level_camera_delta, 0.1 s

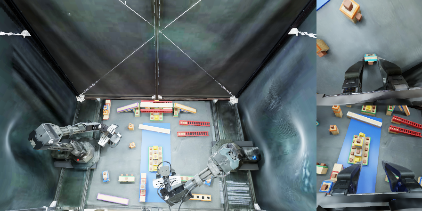R 48 1112 140, -6 69 72, 98 -9 16, 53. L -293 1217 339, 29 94 -17, -51 0 -86, 31. Camera 1233, 1 89 45, 100 -1 0

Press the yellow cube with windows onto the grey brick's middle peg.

R500500500500500500501 L503490503501500498469
